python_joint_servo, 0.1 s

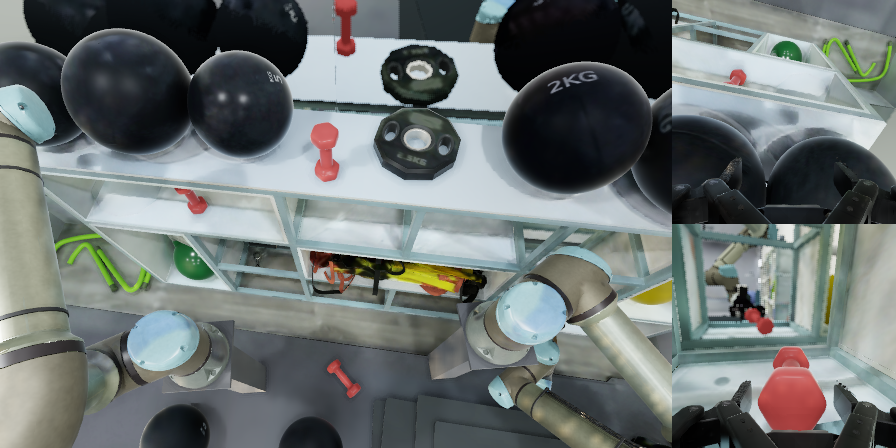R joints 302 10 126 -157 -35 15, 166 -682 323, 88 -43 -19, -43 -90 3, 78. L joints 109 -113 106 -109 -100 18, 376 590 1057, 47 -2 -88, 1 100 -1, 88. Camera -172 19 1629, 46 -1 -89, -7 -100 -2
right.servo_j([5.262, 0.175, 2.206, -2.731, -0.607, 0.271])
right.gripper.move(0.078)
left.servo_j([1.910, -1.977, 1.849, -1.910, -1.754, 0.319])
left.gripper.move(0.088)

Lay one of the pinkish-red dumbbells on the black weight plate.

right.servo_j([5.288, 0.180, 2.206, -2.756, -0.583, 0.284])
right.gripper.move(0.065)
